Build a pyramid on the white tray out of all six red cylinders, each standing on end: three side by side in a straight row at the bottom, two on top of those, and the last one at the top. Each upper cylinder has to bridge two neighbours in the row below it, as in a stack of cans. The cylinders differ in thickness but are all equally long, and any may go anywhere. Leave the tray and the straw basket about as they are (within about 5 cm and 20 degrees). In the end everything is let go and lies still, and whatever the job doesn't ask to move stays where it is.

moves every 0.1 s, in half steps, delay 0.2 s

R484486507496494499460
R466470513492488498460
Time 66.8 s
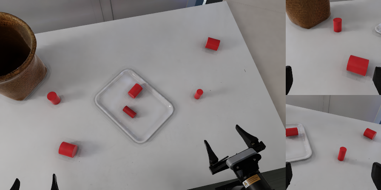C569 R561688294463530588590486542100 L424688259484539591599507515100

R445456524492482500470
R433446534493480503489
R437454533496482501500
R432464536496482501500
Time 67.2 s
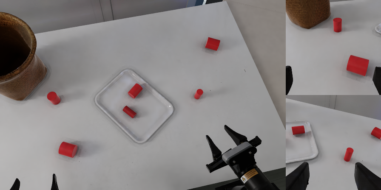C569 R556686295458537583586488549056 L424688259484539591599507515100

R427474539494482501500
R425476540494484501500
R423484542496484501500
R420494543496486501500
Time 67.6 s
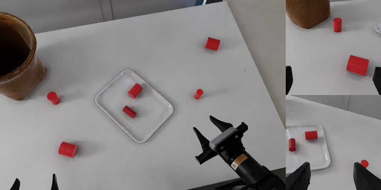C569 R545682301450542576581490558054 L424688259484539591599507515100

R421498541496486501500
R421506539496488501500
R420512537496488501500
R423518533496488501500
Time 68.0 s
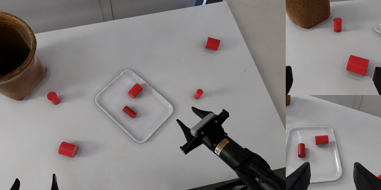C569 R532682307445547569576492565054 L424688259484539591599507515100

R425524532496488501500
R423530530496490501500
R424532526496488501500
R427538522498488500500
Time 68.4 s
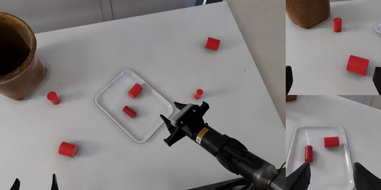C569 R520689312442552563571495570054 L424688259484539591599507515100

R430542521498490502500
R430544519498490500500
R435548516498490502500
R437552514498492502500
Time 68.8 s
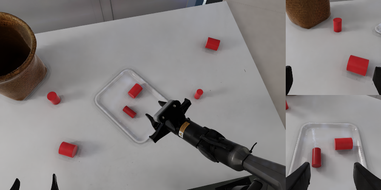C569 R509697315439555557567497574054 L424688259484539591599507515100

R442550511498492502500
R457532509500494502500
R465526508
R472526508
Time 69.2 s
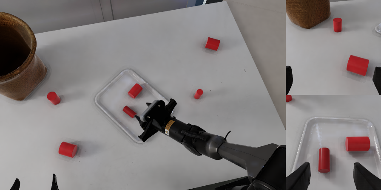C569 R501707317438558553564498577054 L424688259484539591599507515100

R472526506502496502500
R476520507
R478514507
R482510506
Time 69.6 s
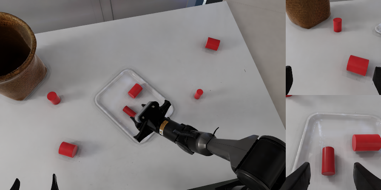C569 R497714318438559551563499578054 L424688259484539591599507515100

R483510504
R483510504502498502500
R485508505
R485506505
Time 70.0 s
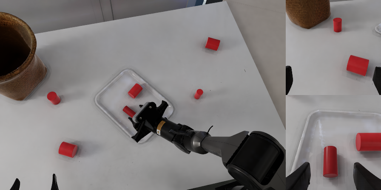C569 R495716318437559551562499578054 L424688259484539591599507515100

R487502505
R489498504
R491494504
R493494503
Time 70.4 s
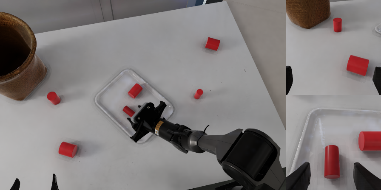C569 R494718318437559550562499578054 L424688259484539591599507515100

R493494503
R493494503
R493496503
R496498501
hold
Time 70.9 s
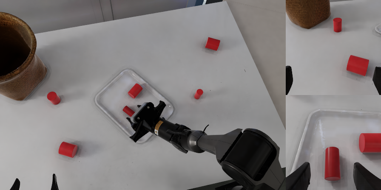C569 R493718318436558550562499579054 L424688259484539591599507515100

hold
hold
R495512505
R490522510
R489526512
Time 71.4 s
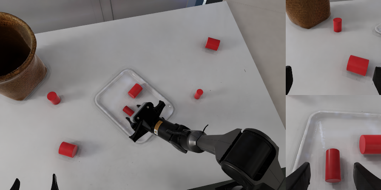C569 R493718319436558551562499579054 L424688259484539591599507515100

R492518508
R494514507
R495512505
R497514505
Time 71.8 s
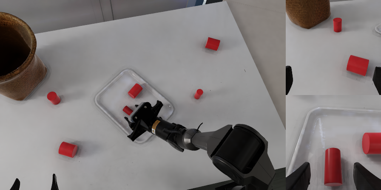C569 R491722320436558551562499579054 L424688259484539591599507515100

R497514505
R497516505
R497516503
R500510502
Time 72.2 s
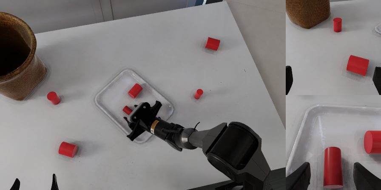C569 R490724321436558551562499579054 L424688259484539591599507515100

hold
hold
hold
R500500500500500500460 L500500500500500500475
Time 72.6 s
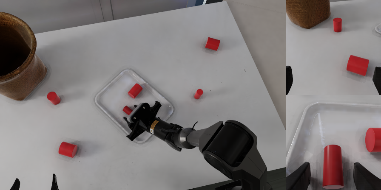C569 R490726321436558551562499579054 L424688259484539591599507515100

R500500500500500500460 L500500500500500500475
R500500500500500500461 L500500500500500500488
R500500500500500500477
R500500500500500500478
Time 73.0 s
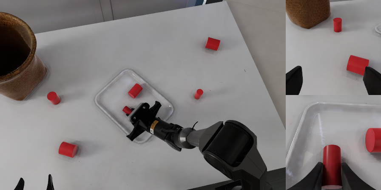C569 R490726321436558551562499579023 L424688259484539591599507515076

R500500500500500500478
R500474500 L500498500497498495500
R500448500 L500498498492496490500
R492432498507490489490 L502496498485492484500
R485430494511480480490 L502490498484490480500
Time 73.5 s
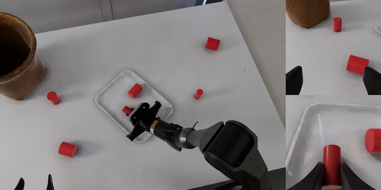C569 R490724321436558551562499579023 L424689258484540590599506515076

R481450492515472471490 L503486503481490477500
R480470489516468465490 L507488504479488475500
R482486490517466463490 L507488506478486472500
R484492490519466463490 L508488508478486470500
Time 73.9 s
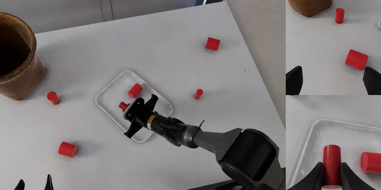C569 R487714322437561548554489584023 L423688258483551584598499520076

R487496493519468463490 L508490510478484470500
R489496495519468463490 L508490510480484471500
R490498498519468461490 L508492512480482473500
R492502498519468461490 L509492514478482472500
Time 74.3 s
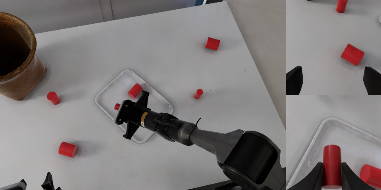C569 R484713321441568543534472590023 L424687259486564575595489528076

R496508499519468461490 L509494516478482472500
R498512502519468461490 L506494518477482476500
R499512504517468461490 L508496520477482476500
R501510504518468459490 L507498522477480474500
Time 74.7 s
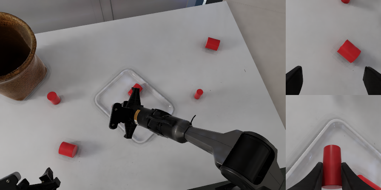C569 R482712322447574541512459590023 L425687261489575565589479540076

R503508505518468459490 L509500523477482474500
R503508505515472460490 L511502525477482474500
R506508508517472461490 L511504525477480474500
R508508510518470459490 L508504527477478476500
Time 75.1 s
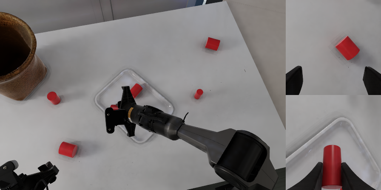C569 R481712323455580540486450586023 L425687264493584553582475551076

R509508512518470459490 L508506527477478476500
R509508512518470459490 L508508527477478476500
R511506513518470459490 L508510528475478476500
R513504515518472459490 L510512529475478476500
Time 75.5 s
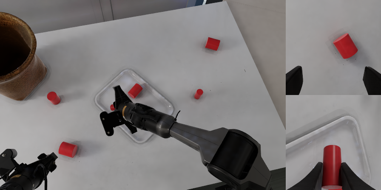C569 R480713325465585540462448576023 L426689268498591541573473563076

R512504517516472458490 L509514531474478478500
R514502518516472457490 L510518529474478478500
R516502518516472457490 L510518529476478478500
R517500516516472457490 L510520529476478478500
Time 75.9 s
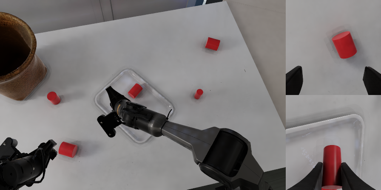C569 R480713327475587543440452563023 L426692273505596526562476575076

R518500519514474456490 L510524529474478480500
R518500519515474454490 L510526529474478480500
R520498519515474454490 L508528528474476480500
R520498519515476454490 L510530527472476479500
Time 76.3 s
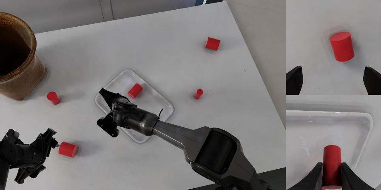C569 R480713330487588546421462548023 L427696278513598514550481585076

R520498519513476454490 L510532527474478480500
R521498517512480458490 L509532523475480482500
R521498515508484465490 L508524518481484485500
R520500513506490473490 L509520514486486489500
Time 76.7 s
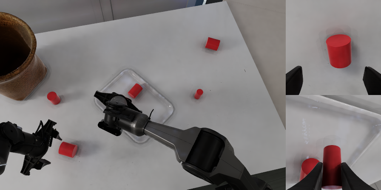C569 R480714332498586551408478533023 L427702282521598502538490592076

R516502510505492477490 L508518510488490491500
R516502510507494479490 L508516510490490491500
R515502507506494481490 L506514510490492491500
R515502507506496483490 L506514510492492492500
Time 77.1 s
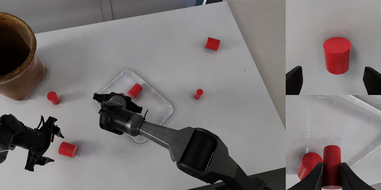C569 R481715334505585553404490525023 L428706284526596495532496595076

R515500507506496483490 L508514508491492494500
R515500507506496485490 L508512508491492494500
R513496507505498487490 L507506506495494495500
R513494507504500491490 L507502504497496495500
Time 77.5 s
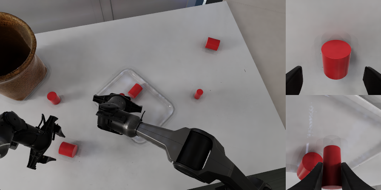C569 R481716334508583555402496522023 L428709285529595492528499596076

R513494505504502493490 L505498503
R513494505502502492490 L506500501
R513494505503502495490 L506500501
R509494504 L505500503
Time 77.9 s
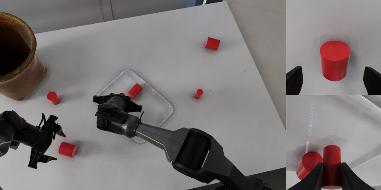C569 R481716334510583555402498520023 L428709285529595492527500596076

R506496501 L504498501
R506498499
R504500499
hold
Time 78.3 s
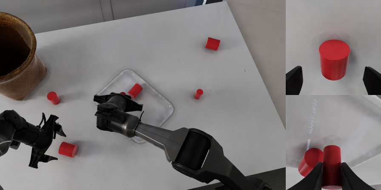C569 R482715335511582556402500520023 L429709285531595491526501596076

hold
hold
hold
hold
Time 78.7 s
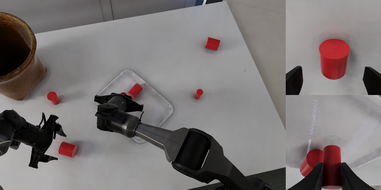C569 R483716335512582556402500521023 L429709285531595491526501597076

hold
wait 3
R498506500 L504520499
R498510500 L508534500
R498514500 L511542498
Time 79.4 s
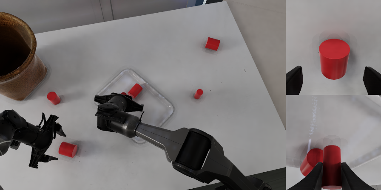C569 R483716335512582556402500521023 L429710285531595491526501597076

R498516500 L509542496
R498516500 L510538494
R496516499 L508532494
R497518497 L508528494
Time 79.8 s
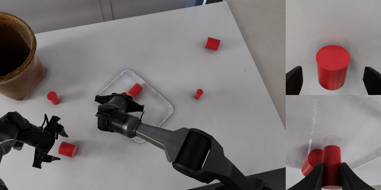C569 R484716335512582556402500522023 L430715286531595492524501597076

R498518498 L507522495
R498518498 L505522495
R498518500 L506524493
R498518500 L506524493
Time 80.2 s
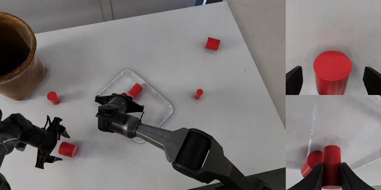C569 R484717335512582557402500522023 L430718286531595492524501597076

R498516500 L506518493
R498514500 L506512493
R498514498 L504508493
R498512500 L504508493
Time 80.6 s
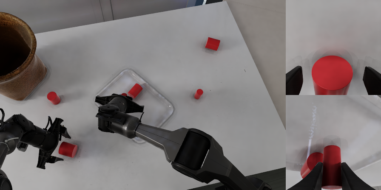C569 R483718335512582557402500522023 L430720286531595492524500597076

R498510500 L504508493
R498506500 L504508493
L503506495
L503504497
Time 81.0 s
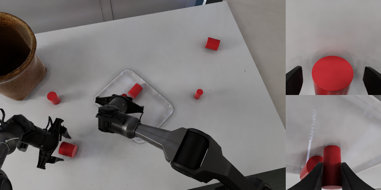C569 R483719335512582556402500521023 L430720286531595492524500597076

hold
hold
hold
hold
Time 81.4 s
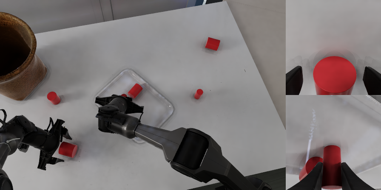C569 R483719335512582556402500521023 L431721285531595491525501597076

R500498500500500498528 L500500500498500500460
R500498500500500498528 L500500500498500500460
R500500500500500500520 L500500500500500500460
L500498500500500500460
L500498500500500500460
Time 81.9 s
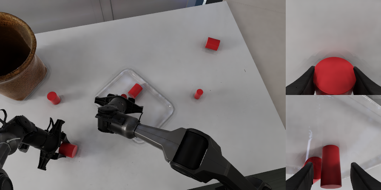C569 R483719335512582556402500521048 L431721285531595491525501597044

L500498500500500500460
hold
R501476494 L500480500
R501452488 L500462500
R514440493497510503500 L509456512508506500490
